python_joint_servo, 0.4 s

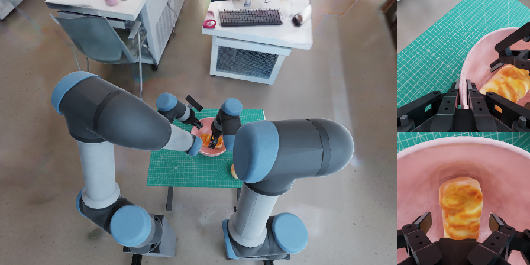R joints -173 -74 129 -150 -79 109, 432 -16 54, 4 20 -98, -98 20 0, 85. L joints -208 -67 130 -179 -108 16, 497 49 78, 21 -47 -86, -77 -62 15, 8. Camera -94 49 1002, 51 0 -86, 4 -100 2
right.servo_j([-3.020, -1.287, 2.259, -2.613, -1.373, 1.894])
right.gripper.move(0.085)
left.servo_j([-3.633, -1.167, 2.273, -3.118, -1.891, 0.286])
left.gripper.move(0.008)

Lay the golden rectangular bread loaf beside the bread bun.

right.servo_j([-3.014, -1.250, 2.263, -2.645, -1.372, 1.891])
right.gripper.move(0.045)
left.servo_j([-3.632, -1.161, 2.272, -3.117, -1.890, 0.287])
left.gripper.move(0.000)
